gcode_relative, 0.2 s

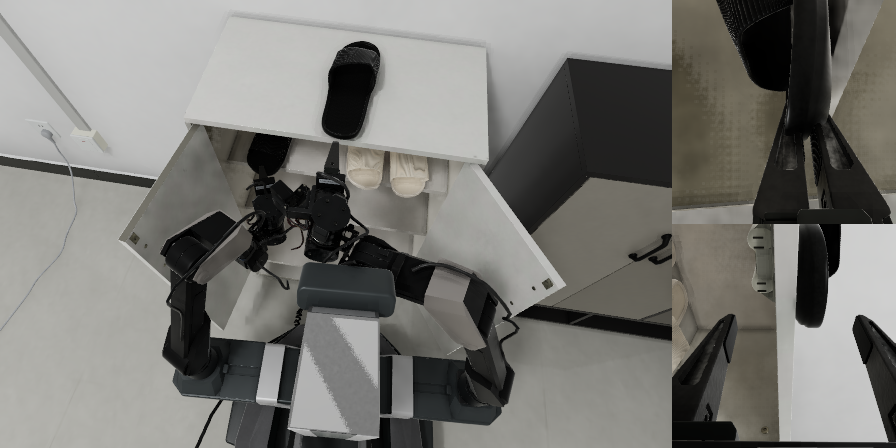R 323 40 -2, 100 -3 0, 0 -1 100, 70. L 429 227 -215, 95 31 -5, -6 2 -100, 6. Camera -113 10 576, 46 3 -89, 9 -100 2

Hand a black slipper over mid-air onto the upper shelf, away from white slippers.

T1 G91 G1 X-0.1 Y0.1 Z1.1 A0.0 B0.0 C0.0 S71.4
T2 G91 G1 X0.3 Y-0.2 Z-1.4 A0.2 B-0.1 C-0.3 S45.2
